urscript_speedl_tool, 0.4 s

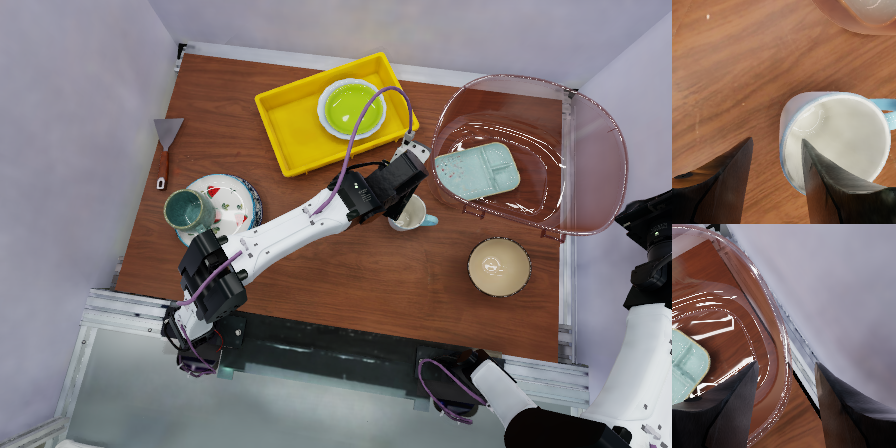R 556 559 137, 57 46 68, 75 4 -66, 44. L 116 699 206, 42 82 39, 80 -13 -58, 38. Camera 794, -2 98 21, 100 2 0

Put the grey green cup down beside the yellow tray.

speedl(in_tool([0.000, 0.000, 0.000, 0.00, 0.00, 0.00]), a=5) # right
rq_move(126) # right
speedl(in_tool([0.082, 0.004, -0.119, 0.01, 0.03, -0.02]), a=5) # left
rq_move(143) # left
